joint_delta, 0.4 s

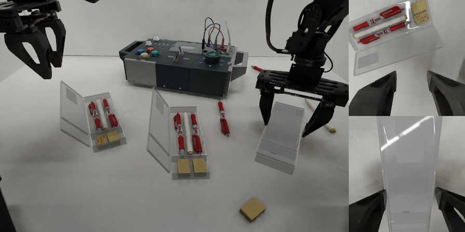R joints 17 10 52 -6 29 55, 239 -227 33, -2 -3 -100, -52 -85 4, 68. L joints -14 -13 42 1 59 72, 247 231 173, 1 0 -100, -100 -4 -1, 40. Camera -104 13 312, 81 0 -59, -1 -100 0

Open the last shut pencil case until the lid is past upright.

R499498503501497499491 L500500500500500500499
